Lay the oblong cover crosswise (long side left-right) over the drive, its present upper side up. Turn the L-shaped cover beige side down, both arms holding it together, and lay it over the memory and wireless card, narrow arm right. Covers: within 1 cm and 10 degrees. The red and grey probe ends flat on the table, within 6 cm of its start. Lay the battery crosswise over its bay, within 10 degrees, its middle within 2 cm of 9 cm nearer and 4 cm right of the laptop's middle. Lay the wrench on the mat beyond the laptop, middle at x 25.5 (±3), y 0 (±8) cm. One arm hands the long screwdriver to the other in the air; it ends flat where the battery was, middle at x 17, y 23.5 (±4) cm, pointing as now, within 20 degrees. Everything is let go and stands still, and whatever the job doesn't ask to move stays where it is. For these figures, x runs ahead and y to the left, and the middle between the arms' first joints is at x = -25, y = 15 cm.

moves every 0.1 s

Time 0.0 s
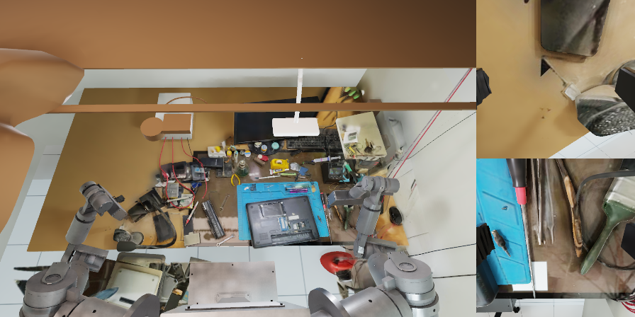C563 R638799338502600499600498503096e647781285 L370797332500600501573501432096e341771280

L503495506e499495507
L510481519501501499500e495481525
L515465531e490464542
L513456535501499500500e486452548
L506454531500496501500e484448542
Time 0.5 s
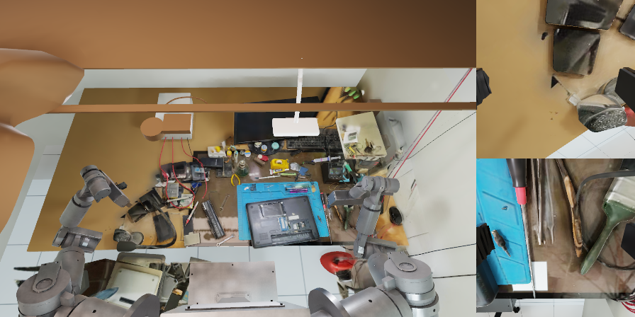C563 R638799338502600499600498503096e647781285 L376782344501600501573500432096e337757295

L499460522500495501500e485453531
L498474513500496500500e490470517
L498490505e497489506
L500498502
hold
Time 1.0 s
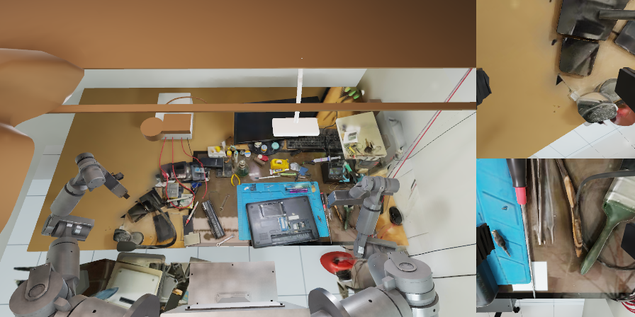C563 R638799338502600499600498503096e647781285 L375773349501600500576500436096e333745303

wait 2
L501500500e501500500
L505502500500499501500e503500502
L510505501500497501500e506501504
L515506501499496501500e509501505
L520508501499495502500e512501507
L524510501500494502500e515501508
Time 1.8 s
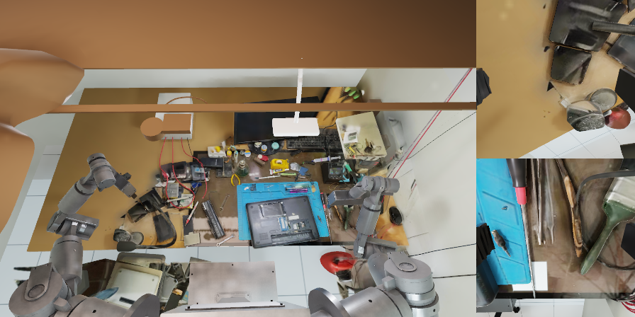C563 R638799338502600499600498503096e647781285 L383776349498600499581501442096e338746306

L528511500500493502500e518502509
L532512499500493503500e521501511
L535514499500492503500e523500512
L537514498500491504500e526500512
L539515496501490504500e528500512
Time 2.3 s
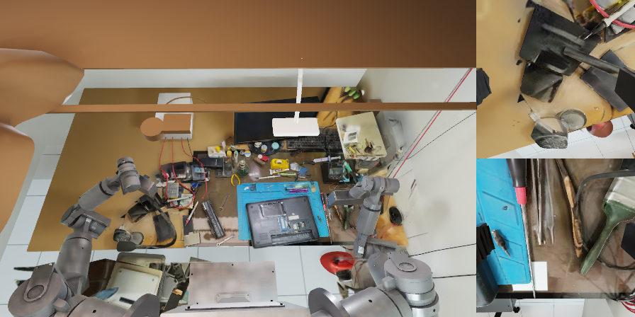C563 R638799338502600499600498503096e647781285 L402784349492600498590507456096e350746312

L542516495503490504500e530500511
L542515493503490505500e532498511
L543515491504490505500e534497511
L543515491505489504500e535497510
L543515490506489504500e536496508
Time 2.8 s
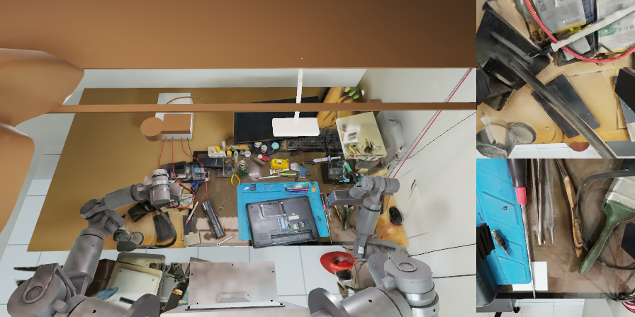C563 R638799338502600499600498503096e647781285 L425792346483599504596517478096e368745318

L543515488507489504500e537495508
L542515486508489504500e538495506
L539514487509490503500e538494504
L538513487510490502500e537494503
L536512486510489502500e538493502
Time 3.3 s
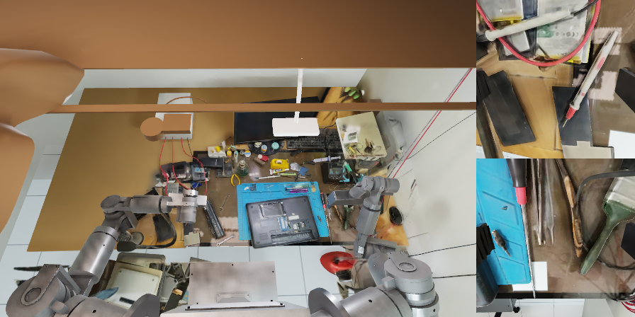C563 R638799338502600499600498503096e647781285 L448801339475596515597525504096e388742321

L535512486511490501500e538492500
L533511487512491500500e536492499
L530510487512492500500e535492497
L528510488512492499500e533492496
L526509489511493498500e531492495
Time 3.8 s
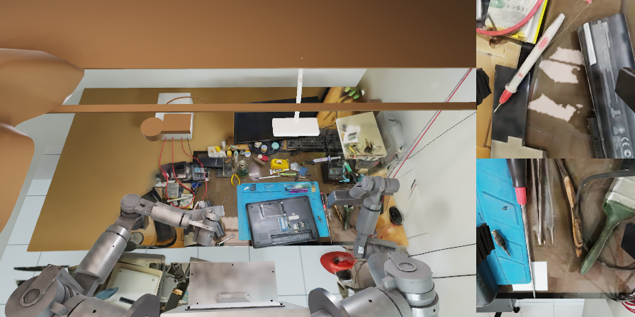C563 R638799338502600499600498503096e647781285 L463806333471591530595522525096e406738320

L523507490511493497500e529492495
L521506491511494497500e527492494
L519505492510495497500e525493493
L517505493509495496500e522494493
L515504494508496496500e520494494
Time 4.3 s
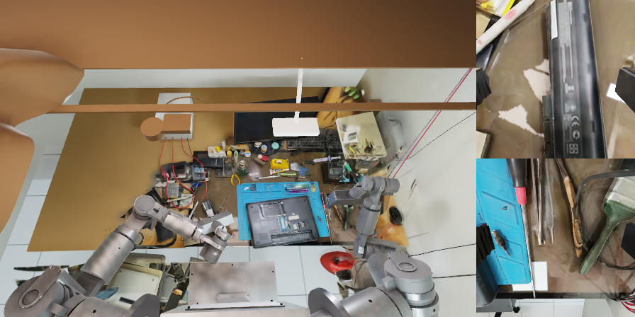C563 R638799338502600499600498503096e647781285 L475810328472585546591508540096e421734317

L513503495507497497500e517495494
L510502496506497497500e515496494
L508502497505498498500e511496496
L506501498504499499500e509497496
L503500499e504499498
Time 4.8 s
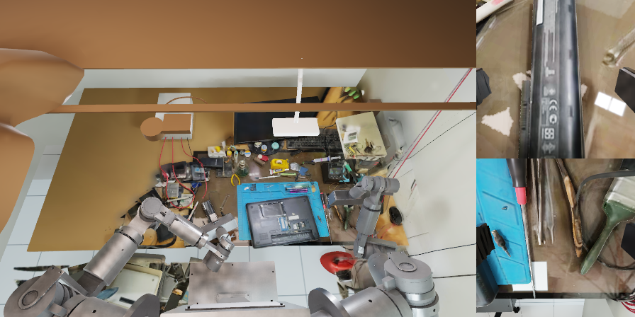C563 R638799338502600499600498503096e647781285 L480811327474581552590501544096e427732315

Le501499500
hold
hold
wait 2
L501506499500499499493
L502512499500499499493
